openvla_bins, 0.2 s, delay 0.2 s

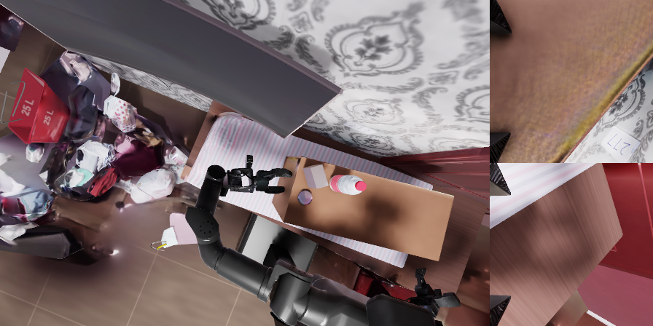R 913 561 1205, 67 -26 70, 50 85 -16, 103. L 204 84 1063, 98 6 17, 17 -63 -76, 103. Camera 1433, 0 -4 -100

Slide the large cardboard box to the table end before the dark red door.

128 128 128 128 128 128 254 140 132 124 127 132 133 254
